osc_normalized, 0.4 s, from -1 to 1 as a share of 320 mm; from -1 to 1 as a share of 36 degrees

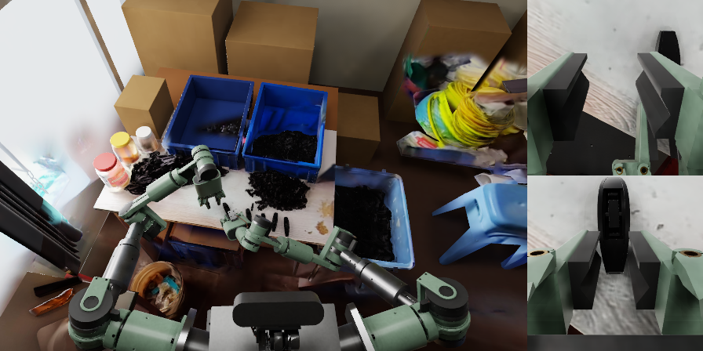R 473 142 21, 66 27 -70, 37 -93 0, 18. L 510 210 65, 0 0 -100, 40 -92 0, 30. Camera -117 36 1188, 56 -3 -83, -2 -100 1

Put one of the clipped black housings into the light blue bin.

[0.000, 0.000, 0.000, 0.000, 0.000, 0.000, 0.65, 0.006, 0.252, 0.039, 0.002, 0.001, 0.000, 0.16]
